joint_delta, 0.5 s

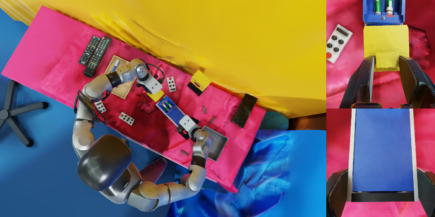R joints -57 -45 53 30 21 6 58, 309 -100 20, 8 61 -79, 99 -14 -1, 66. L joints -87 50 -81 37 -32 5 -72, 335 104 88, -8 -47 -88, -99 14 1, 28. Camera 184 -74 1131, 11 8 -99, 62 -78 0

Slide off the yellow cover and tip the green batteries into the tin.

R502493500494500508498460 L498526506458490519511472
